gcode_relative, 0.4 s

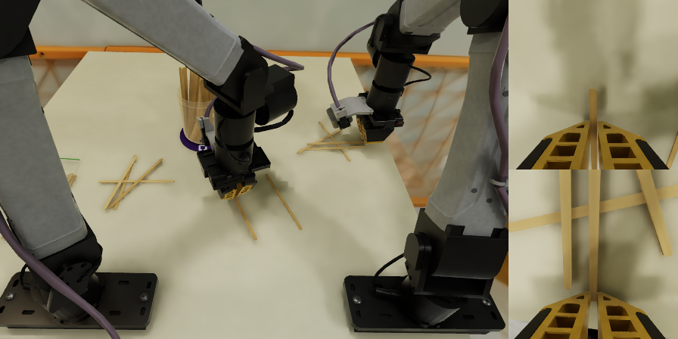R 357 -252 12, 0 -1 -100, 99 13 0, 4. L 193 35 22, 5 4 -100, 41 -91 -2, 4. Camera -165 7 454, 69 -2 -72, 0 -100 3

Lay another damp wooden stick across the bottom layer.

T1 G91 G1 X2.2 Y-0.3 Z2.0 A-0.1 B-0.7 C0.0 S1.8
T2 G91 G1 X0.3 Y0.2 Z-9.9 A0.0 B0.0 C0.0 S1.7
